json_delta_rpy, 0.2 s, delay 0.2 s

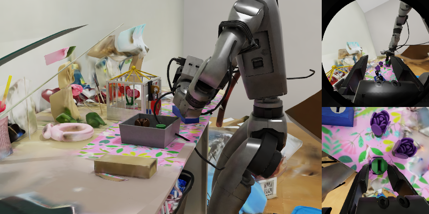R 164 -267 27, 48 29 -83, 53 -85 2, 37. L 171 1 176, 6 -95 31, -94 -16 -30, 52. Camera -66 1226 368, 26 -94 -24, -96 -26 0

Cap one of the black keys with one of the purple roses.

{"right": {"position": {"x": -13.7, "y": -3.9, "z": 36.9}, "rotation": {"roll": 2.2, "pitch": 10.5, "yaw": -1.5}, "grip": 0.37}, "left": {"grip": 0.65}}
